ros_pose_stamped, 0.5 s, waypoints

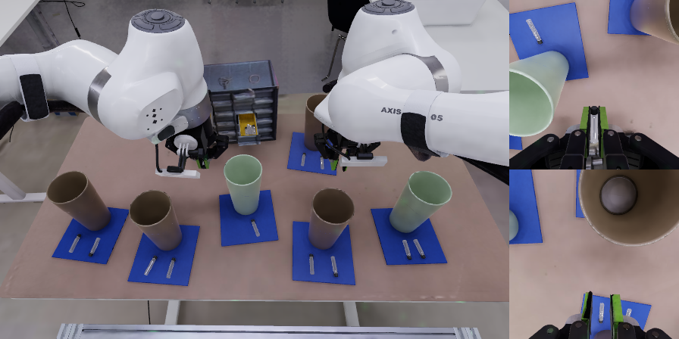R 418 -177 173, -2 -1 -100, 4 100 -1, 21. L 423 132 179, 9 0 -100, 4 100 0, 8. Camera -2 1 717, 60 2 -80, 0 -100 -2
right_pose: {position: {x: 0.4180, y: -0.1769, z: 0.1727}, orientation: {x: -0.019, y: -1.000, z: 0.004, w: 0.010}}
right_gripper: {position: 0.0206}
left_pose: {position: {x: 0.4230, y: 0.1316, z: 0.1794}, orientation: {x: 0.018, y: 0.999, z: 0.000, w: 0.046}}
left_gripper: {position: 0.0076}

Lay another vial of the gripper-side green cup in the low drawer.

right_pose: {position: {x: 0.2891, y: -0.2981, z: 0.1291}, orientation: {x: -0.066, y: -0.998, z: -0.001, w: 0.018}}
right_gripper: {position: 0.0205}
left_pose: {position: {x: 0.5364, y: 0.0665, z: 0.1797}, orientation: {x: -0.050, y: 0.998, z: 0.003, w: 0.050}}
left_gripper: {position: 0.0000}
